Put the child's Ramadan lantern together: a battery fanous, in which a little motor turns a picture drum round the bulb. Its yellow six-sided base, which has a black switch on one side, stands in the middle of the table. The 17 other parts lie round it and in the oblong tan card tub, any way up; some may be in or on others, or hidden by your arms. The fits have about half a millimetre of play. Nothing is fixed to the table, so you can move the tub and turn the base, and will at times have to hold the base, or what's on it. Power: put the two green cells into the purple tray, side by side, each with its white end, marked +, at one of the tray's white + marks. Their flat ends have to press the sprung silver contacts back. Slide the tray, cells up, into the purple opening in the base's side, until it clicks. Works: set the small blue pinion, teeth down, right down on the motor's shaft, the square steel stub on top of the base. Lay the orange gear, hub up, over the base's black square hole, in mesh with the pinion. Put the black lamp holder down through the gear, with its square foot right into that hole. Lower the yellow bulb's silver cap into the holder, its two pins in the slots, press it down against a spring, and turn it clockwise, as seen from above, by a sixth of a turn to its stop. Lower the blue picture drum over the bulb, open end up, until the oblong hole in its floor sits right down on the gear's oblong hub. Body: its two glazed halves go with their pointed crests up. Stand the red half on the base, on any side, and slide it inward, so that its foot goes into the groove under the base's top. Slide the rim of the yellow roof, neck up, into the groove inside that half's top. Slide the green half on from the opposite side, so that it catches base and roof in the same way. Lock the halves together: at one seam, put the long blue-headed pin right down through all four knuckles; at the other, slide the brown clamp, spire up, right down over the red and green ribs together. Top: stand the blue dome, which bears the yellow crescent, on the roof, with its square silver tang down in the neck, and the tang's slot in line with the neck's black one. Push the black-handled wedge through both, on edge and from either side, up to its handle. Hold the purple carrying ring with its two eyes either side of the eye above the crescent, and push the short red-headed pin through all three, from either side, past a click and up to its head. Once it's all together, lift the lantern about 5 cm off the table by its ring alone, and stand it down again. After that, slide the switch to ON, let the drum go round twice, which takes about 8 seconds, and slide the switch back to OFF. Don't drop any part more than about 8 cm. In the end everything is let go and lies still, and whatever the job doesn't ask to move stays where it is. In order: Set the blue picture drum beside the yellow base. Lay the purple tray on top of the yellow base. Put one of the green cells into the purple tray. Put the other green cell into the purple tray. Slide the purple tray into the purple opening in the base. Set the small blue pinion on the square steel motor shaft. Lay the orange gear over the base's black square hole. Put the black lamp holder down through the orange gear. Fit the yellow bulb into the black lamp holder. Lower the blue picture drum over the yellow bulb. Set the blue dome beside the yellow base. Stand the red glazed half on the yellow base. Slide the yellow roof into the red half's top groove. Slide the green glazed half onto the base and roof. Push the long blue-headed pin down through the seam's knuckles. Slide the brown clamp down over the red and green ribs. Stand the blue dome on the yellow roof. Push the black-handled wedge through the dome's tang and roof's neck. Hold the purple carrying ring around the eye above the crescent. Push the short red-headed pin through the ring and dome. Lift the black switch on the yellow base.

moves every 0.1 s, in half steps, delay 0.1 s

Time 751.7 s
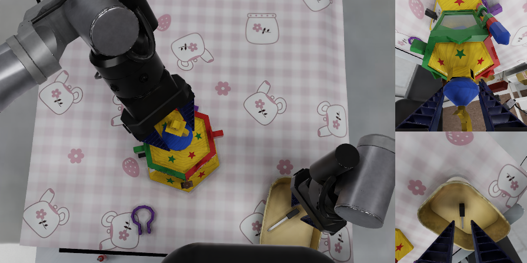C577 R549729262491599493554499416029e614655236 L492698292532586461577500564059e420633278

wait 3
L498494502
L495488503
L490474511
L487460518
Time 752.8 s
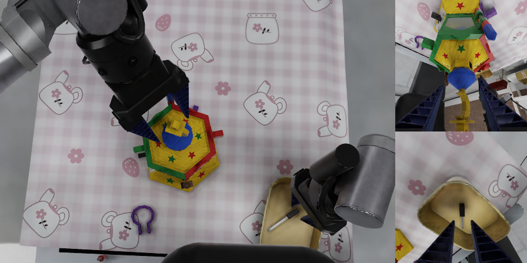C577 R549729262491599493554499416029e614655236 L488691296532586461577500564064e420630279

hold
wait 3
R500510500502500498500
R500518500505498495500
R499526496505498495500
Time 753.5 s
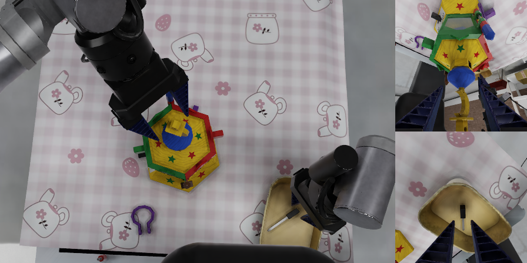C577 R550731262492600495554500416029e614656235 L488690296532586461577500564064e420629279

R499528496
R499526496500498498500
R500518500
R498514498
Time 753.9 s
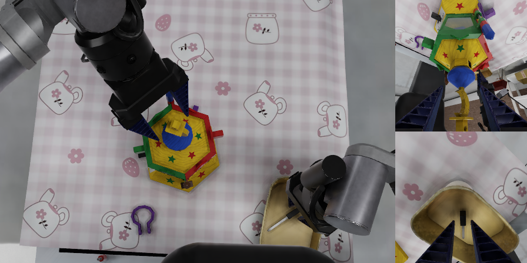C577 R549735262494600497556500417029e613659235 L488690296532586461577500564064e420629279

R500516500
R500516498
R500516498
R500512498
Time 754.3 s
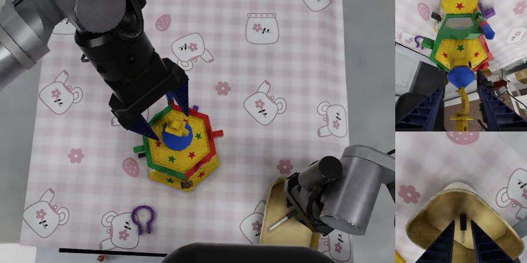C577 R549738262495600497556500417029e612660235 L488690296532586461577500564064e420629279

R500510498
R500506500
hold
R500502500500500498470
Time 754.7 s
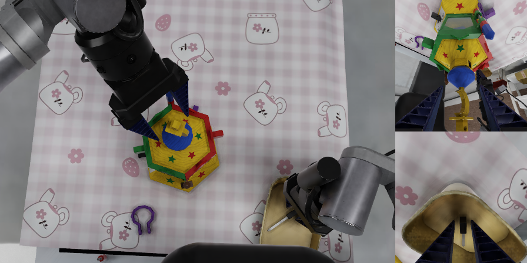C577 R549740262495600497556500417029e612661234 L488690296532586461577500564064e420629279

R500502500500500498470
R500502500500500500483
R500500500502500500490
R500500500502500500490
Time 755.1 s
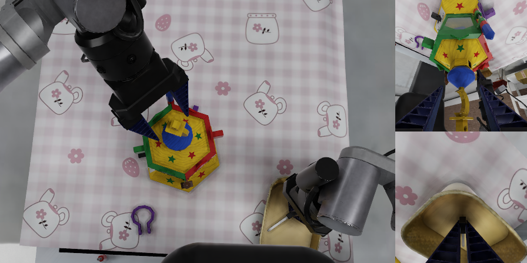C577 R549740262495600497556500417011e611661235 L488690296532586461577500564064e420629279

R500502500500500500490
hold
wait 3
L495486505
L490472513
